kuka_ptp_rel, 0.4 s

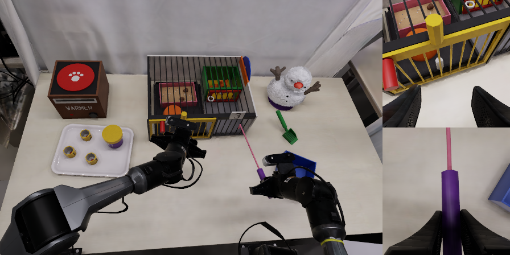R joints -10 58 -34 10 52 -24, 204 -311 163, 35 6 -94, 15 -99 -1, 17. L joints -59 109 -78 50 39 -74, 348 -50 172, 68 -17 -71, -30 -95 -5, 49. Camera 3 3 867, 48 -11 -87, -3 -99 10

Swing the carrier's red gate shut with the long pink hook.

R: PTP_REL {A1 -3.61, A2 -10.06, A3 -1.92, A4 3.54, A5 5.71, A6 -3.83}
R: GRIP(0.0)
L: PTP_REL {A1 0.28, A2 -0.04, A3 1.22, A4 4.51, A5 4.82, A6 -11.44}
L: GRIP(43.5)
